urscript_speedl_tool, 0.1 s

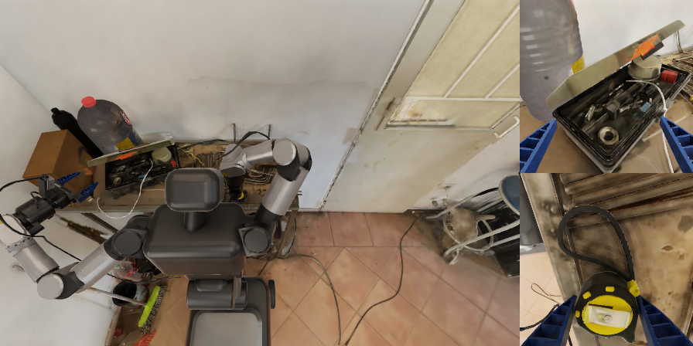R -101 990 513, 0 100 0, 13 0 99, 58. L -734 814 499, 44 24 86, 89 0 -46, 102. Camera 1029, 0 84 55, 100 0 0

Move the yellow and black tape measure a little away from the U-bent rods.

speedl(in_tool([0.019, -0.032, 0.017, 0.00, -0.01, 0.50]), a=5) # right
rq_move(214) # right
speedl(in_tool([0.000, 0.000, 0.000, 0.00, 0.00, 0.00]), a=5) # left
rq_move(0) # left
